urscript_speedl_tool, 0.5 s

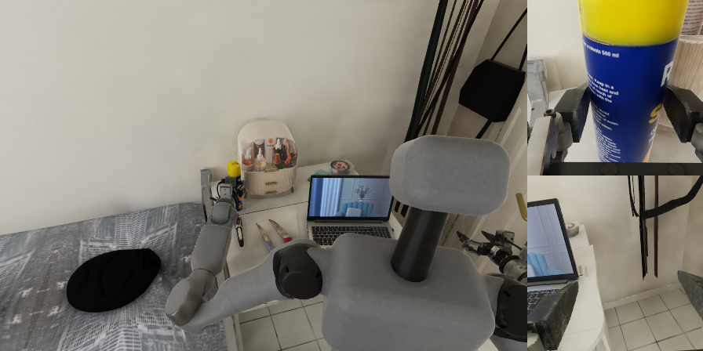R 714 830 727, -6 29 95, 100 3 5, 88. L -124 895 1073, 6 26 96, 100 0 -6, 57. Camera 1046, 0 62 78, 100 0 0

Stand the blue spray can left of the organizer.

speedl(in_tool([0.000, 0.000, 0.000, 0.00, 0.00, 0.00]), a=5) # right
rq_move(0) # right
speedl(in_tool([0.037, 0.001, -0.010, 0.00, 0.00, 0.00]), a=5) # left
rq_move(140) # left
